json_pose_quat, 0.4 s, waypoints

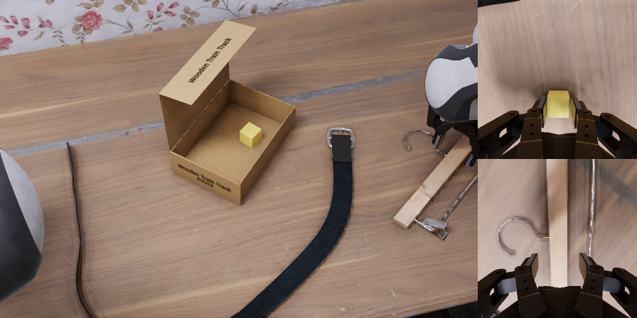R 543 -399 60, -1 0 -100, -83 -56 1, 51. L 552 388 30, -1 -1 -100, -99 14 1, 30. Camera 20 115 871, 58 -14 -80, -24 -97 0
{"right": {"position": [0.543, -0.399, 0.060], "rotation": [0.002, 0.883, -0.469, -0.002], "gripper": 0.051}, "left": {"position": [0.552, 0.388, 0.030], "rotation": [0.006, 0.654, -0.756, 0.000], "gripper": 0.030}}

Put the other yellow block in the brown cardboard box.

{"right": {"rotation": [0.002, 0.883, -0.469, -0.003]}, "left": {"position": [0.558, 0.389, 0.027], "rotation": [0.004, 0.654, -0.757, 0.000], "gripper": 0.000}}
